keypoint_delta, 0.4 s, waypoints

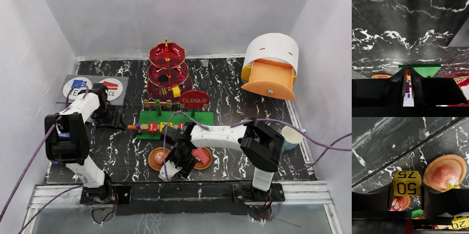R -1 907 293, -22 91 -34, -86 -2 51, 54. L -267 891 475, 9 100 2, 2 -2 100, 5. Camera 940, -2 86 51, 100 2 0

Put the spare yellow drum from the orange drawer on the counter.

R493506497499497500518503487 L501500500499501495499501504
